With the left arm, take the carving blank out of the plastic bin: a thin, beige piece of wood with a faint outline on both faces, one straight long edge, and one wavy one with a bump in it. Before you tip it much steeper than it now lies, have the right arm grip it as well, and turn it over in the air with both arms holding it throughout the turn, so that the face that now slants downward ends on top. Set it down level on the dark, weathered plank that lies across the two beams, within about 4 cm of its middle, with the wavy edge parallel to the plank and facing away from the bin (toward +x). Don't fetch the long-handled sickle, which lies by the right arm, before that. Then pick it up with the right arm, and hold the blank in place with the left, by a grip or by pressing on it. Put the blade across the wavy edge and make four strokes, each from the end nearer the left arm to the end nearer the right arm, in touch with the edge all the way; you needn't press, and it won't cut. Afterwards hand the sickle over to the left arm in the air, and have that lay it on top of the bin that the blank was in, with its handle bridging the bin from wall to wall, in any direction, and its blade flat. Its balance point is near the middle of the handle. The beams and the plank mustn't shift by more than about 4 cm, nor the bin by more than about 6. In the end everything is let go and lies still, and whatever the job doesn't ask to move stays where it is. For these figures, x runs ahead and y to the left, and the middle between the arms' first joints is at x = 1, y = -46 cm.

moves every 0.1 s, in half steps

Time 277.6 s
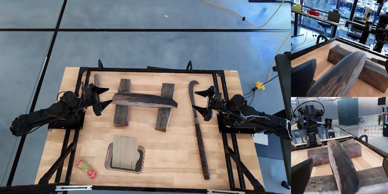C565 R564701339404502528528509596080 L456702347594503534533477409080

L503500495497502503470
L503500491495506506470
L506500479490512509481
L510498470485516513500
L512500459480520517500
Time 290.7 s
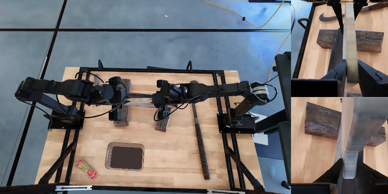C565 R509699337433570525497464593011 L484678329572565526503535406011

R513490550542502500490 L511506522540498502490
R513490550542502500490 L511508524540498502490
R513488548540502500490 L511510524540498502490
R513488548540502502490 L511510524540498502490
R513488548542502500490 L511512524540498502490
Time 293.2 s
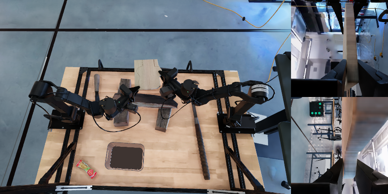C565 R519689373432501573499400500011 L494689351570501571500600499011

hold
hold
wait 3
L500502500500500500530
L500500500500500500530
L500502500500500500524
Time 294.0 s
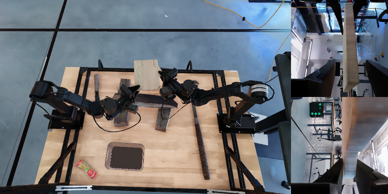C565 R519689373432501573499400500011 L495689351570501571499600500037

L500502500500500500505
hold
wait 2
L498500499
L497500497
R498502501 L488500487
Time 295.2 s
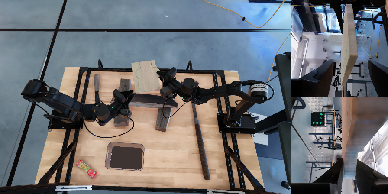C565 R516690373423501564498400500011 L486689343571505570501600492039

R472510492504462499490 L467506487468500491500
R472512492503460497490 L470504490463502488500
R472512492501460498490 L473502494461502489500
R472512492503460497490 L474506496461502489500
R472514492503460497490 L472506498461502489500
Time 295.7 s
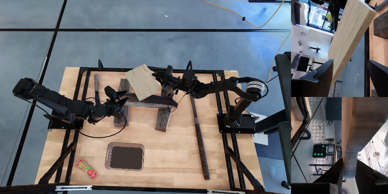C565 R510693371406502534497400499011 L479690341572521566510591461039

R472514492503460497490 L472506498461502489500
R474516491503460497490 L473506500460502487500
R474516491503460497490 L473506502460502487500
R477518492501460498490 L474508504461502489500
R477518492501460498490 L474508504461502489500
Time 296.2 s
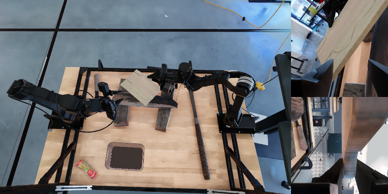C565 R504697369400503500497400498011 L472692342575534556518571432039

R479522492503460497490 L474508504463502488460
R481522493503460497490 L475508506463504488460
R483524493503460497490 L473510508461504489474
R484524495501460498490 L473510508461502489494
R486528494501460496490 L475510508461502489500
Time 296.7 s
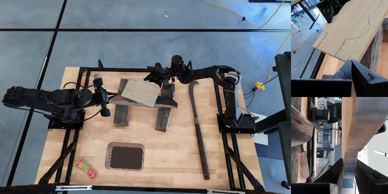C565 R499703367406504466496400497011 L465694344580543542524542412000

R488530495501462496490 L475512508463502488500
R488542495501468498490 L477512507463504488500
R486550496502474499490 L477512507461504489500
R488556495501484498490 L480508508468502491500
R491552499502492499490 L485508507475502495500
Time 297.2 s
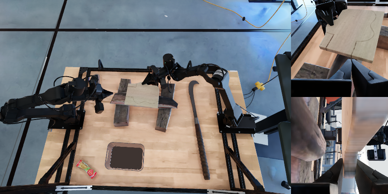C565 R497713366416506446496400496011 L460696346584546527526510404000

R493544498500496500490 L489506505482502495500
R496534499 L492506502489502497500
R499526498 L494504502493502498500
R499522498 L496502501496500499500
R499520498 L498502501496500499500
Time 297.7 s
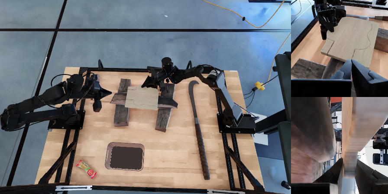C565 R496721366416505445496400496011 L458697346586547523525501403000

R500516500 L499502498
R500512500
R500510500
R499512498
R499512498
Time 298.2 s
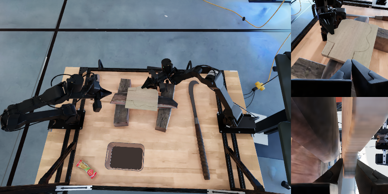C565 R496723366416505445496400496011 L458697346586547523525501403000

R500512500 L498500501498500499500
R500508500
hold
hold
hold
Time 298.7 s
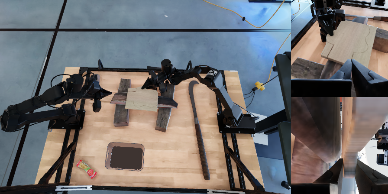C565 R496724365417505445496400496011 L458697346586546522525500403000

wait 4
R501502502
hold
R501504502
R501506502499500498522
R501504504500500500522
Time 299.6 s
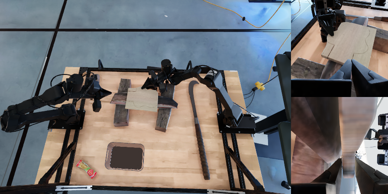C565 R496725366417506445496400496021 L458697346586546522525500403000

R502504506500500500518
R499500504
R503498516500504500500
R504496526500506500500
R507486536500510500500
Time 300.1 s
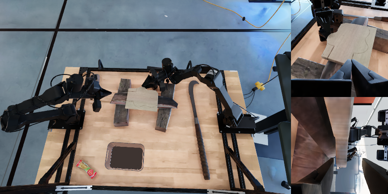C565 R497724369415505447496400496032 L458697346586546522525499403000

R506472540500512500500
R509450535500514500500
R510434526500514500500
R522434504500514494529
R533442484500514487529
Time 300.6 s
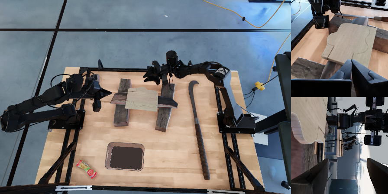C565 R500711375410508458492400497050 L458697346586546522525499403000

R545466463503512482517
R551488453502512479500
R545498457502508480500
R543504456503506482500
R545506449502506480500
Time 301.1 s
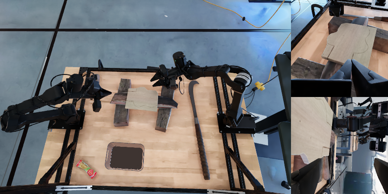C565 R511707364410524465476403495060 L458697346586546522525499403000

R547512442504508478500
R529508466502504487500
R527510465503504489500
R534512454504504484500
R542516439502504479500
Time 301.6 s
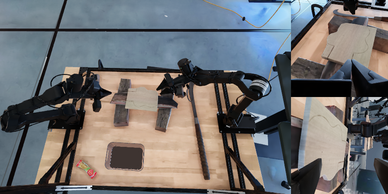C565 R521710352413539469462408493060 L458697346586546522525499403000

R527512465502504485500
R525512465502504487500
R534516454504504484500
R542524439502504479500
R526516463502502487500
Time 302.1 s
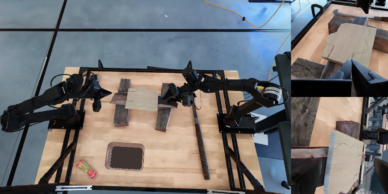C565 R529713340419551472449415492060 L458697346586546522525499403000

R527516465502502487500
R535520456501502483500
R543526443502504479500
R527516465502502487500
R527516467502502487500
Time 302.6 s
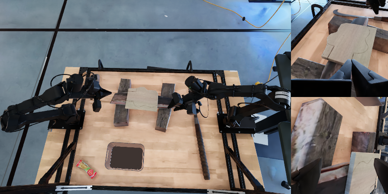C565 R537717330426562475438422491060 L458697346586546522525499403000

R537520457501504483500
R546526444502504480500
R529518466502504487500
R529514466503502489500
R539520457502504485500
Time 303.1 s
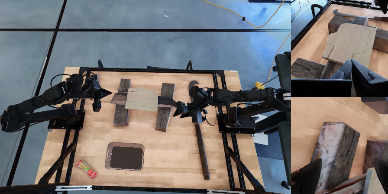C565 R546721320434572478428431490060 L458697346586546522525499403000

R546526446500504479500
R530516468500504485500
R530514468500502487500
R540518459502504485500
R550524445500504481500
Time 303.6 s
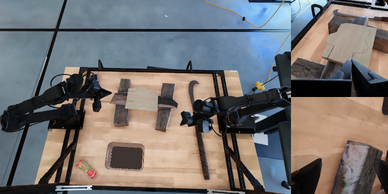C565 R556726309444581481419442491060 L458697346586546522525499403000

R532516467500502487500
R532512467501502489500
R542516458502504485500
R551520447501504483500
R532512469501504489500
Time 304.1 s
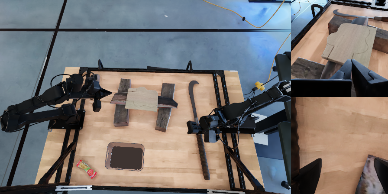C565 R566729299454587484412452493060 L458697346586546522525499403000

R534510467501502489500
R546514459502502485500
R554516452501502483500
R536512468501502489500
R530508474501502491500
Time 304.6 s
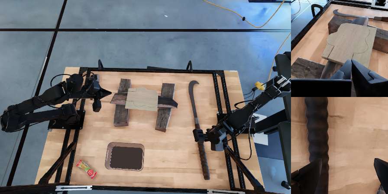C565 R576732291463592487408462493060 L458697346586546522525499403000

R532508476503502491500
R532508476503502491500
R525508480501502491500
R520504483500502494500
R512502490
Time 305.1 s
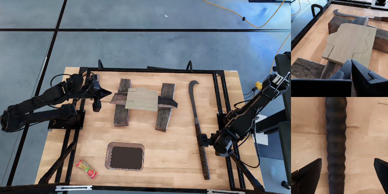C565 R582734286469594489406468494060 L458697346586546522525499403000

R510502493501500498500
R508502493
R510502493501500498500
R508502493
R507502496501500498500
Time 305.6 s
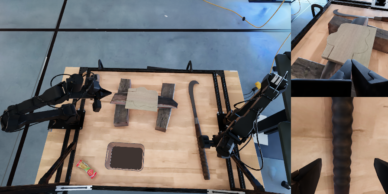C565 R585734285470595490405469493060 L458697346586546522525499403000

R507502496
R508502493501500496500
R507502496
hold
hold
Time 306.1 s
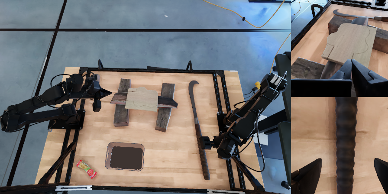C565 R586734284471595491405471493060 L458697346586546522525499403000

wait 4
R498506499500500500491
R495514497500500500491
R491528497500500500494
R488536495
R486542494500500500494
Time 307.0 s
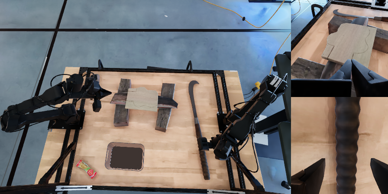C565 R584740283472595491404471494050 L458697346586546522525499403000

R486544494500500500494
R488540495
R490536495
R491526497
R493520498
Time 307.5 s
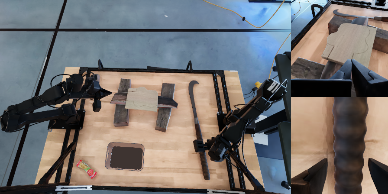C565 R581749282472595491404471494046 L458697346586546522525499403000

R498512499502500499460
R498506499500500500460
R500502500500500500467
R502502501500500500467
R500502500500500500467
hold
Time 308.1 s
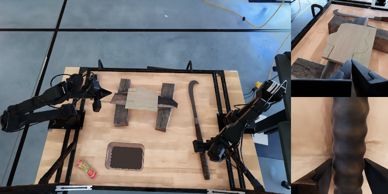C565 R581750282471595491405471494035 L458697346586546522525499403000

R500492500
R500482500
R498460501
R496442499
R492424500
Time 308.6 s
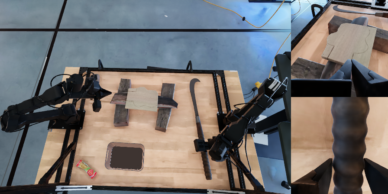C565 R581744282473596491404472494035 L458697346586546522525499403000

R490412501
R485408500
R484410503
R482418501
R482428501
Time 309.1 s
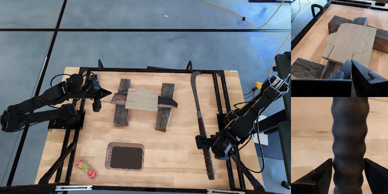C565 R577721282473596491404472494035 L458697346586546522525499403000

R490460501
R496486499
hold
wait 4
R489494499 L507504504
R481490500499498502490 L514510504
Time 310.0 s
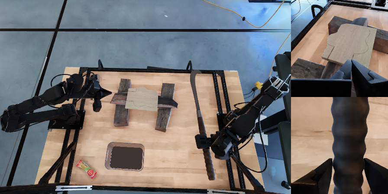C565 R575717282472596490404472494035 L459697347586546522525500403000

R461484502499496502490 L528524508
R446480500497494503490 L539534511
R434474501495494504490 L546540513
R431472500494492502490 L548542513
R444478500496494501490 L537536512
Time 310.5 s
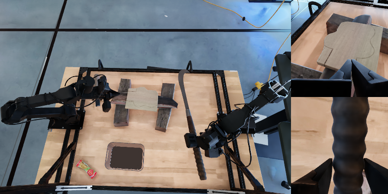C565 R561712282471595485405470490035 L468706349586546522525500403000

R444478500497494503490 L535538510
R439476500497494503490 L539544511
R444478502496496501490 L534538508
R446480500496494501490 L528536508
R437480500494494502490 L527544506
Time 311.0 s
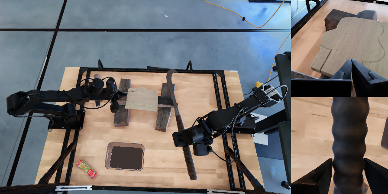C565 R547707282471594481406469487035 L476715352586547522525500403000

R446480500494494502490 L523538506
R446480500494494502490 L514532504
R439480498494492502490 L509532503
R448482499494494502490 L506528500
R446484500494494502490 L502520499
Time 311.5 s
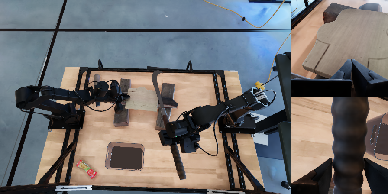C565 R532703282472592474407467484035 L479722352586546522525500403000

R437482500492492502490 L498518499
R448484501494494502490 L496516499
R452486500492494502490 L496514499
R452492500492494500490 L493518498
R451490504490494501490 L493518498
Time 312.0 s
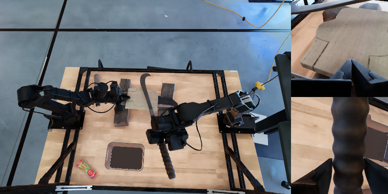C565 R519701282472590467408465482035 L479724352587544522524500403000

R471490502494496502490 L493518496
R478494503494496502490 L493518498
R478494503496496501490 L493518496
R476496503496498501490 L491520499
R482494501496498501490 L491520497
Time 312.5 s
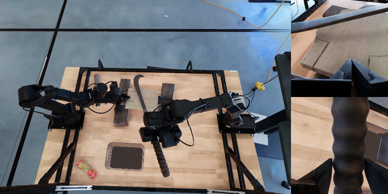C565 R513700283473589463409464481035 L479724352588542522524500403000

R485496500496498501490 L491518497
R488494502496498501490 L493518496
R490494501 L491520497
R490496501496498501490 L491520499
R490496501 L491520499497500505500
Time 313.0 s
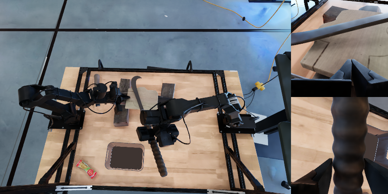C565 R510700283473588460409463481035 L479724352588541522524500403000

R492498500 L491520497497500505500
R494496502 L491518497498498507500
L493516496498500507500
L493518498497500505500
L491518499
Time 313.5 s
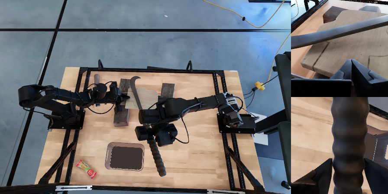C565 R509700283473587460409463481035 L479724352589541522525500403000

L491516499497500505500
L493516498498500507500
L491518497498498507500
L493518496498500507500
L491518497498500507500
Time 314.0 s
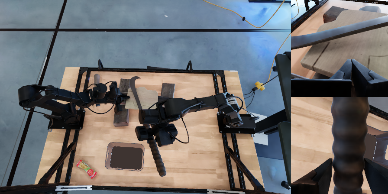C565 R509700283473587459409463481035 L479724352588541522525500403000

L491518499
L493516498
L493518496
R498504501 L493518496
R498508499 L493516498
R496512499 L491516499
R496512499 L491518497
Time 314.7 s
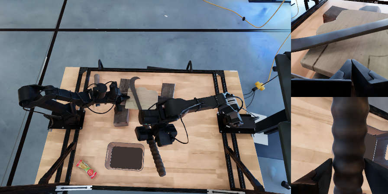C565 R508701283473587459409463481035 L479724352588541522525500403000

R496512501 L493518496
R496510501 L493518496
R496510501 L491516499
R498510499 L491516499
R498510499 L493516498
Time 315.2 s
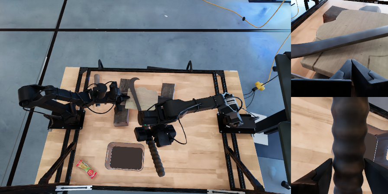C565 R507703283473587459409463481035 L479724352588541522525500403000

R498506501 L493520496
R501504502 L493518496
L493516498
L491516499
L491518497
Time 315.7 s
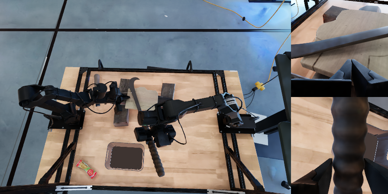C565 R507703283473587459409463481035 L479724352588541522525500403000

L493518496
L493518496
L493516498
L491516499
L491518497
R509502501 L493516496
R520502502 L493518496
R537504505 L493516498
R548504506 L493518498
R554504506 L491518497
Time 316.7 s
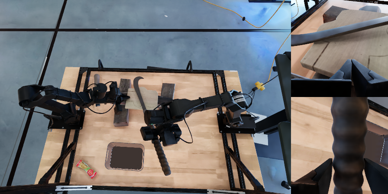C565 R515704284473587459409463481035 L479724352588541522525500403000

R552504507 L491518497
R554504505 L493516498
R553504503 L493518498
R553500496498498501490 L493516496
R551500491 L493516498
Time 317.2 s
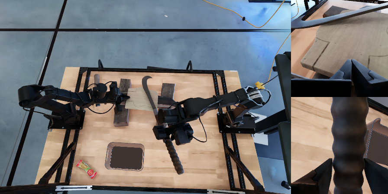C565 R529704285473587459409463481035 L479724352588541522525500403000

R552502484 L491516499
R547500484 L491516497
R530500489 L493516498
R523500493 L493518498
R523500493 L493518496
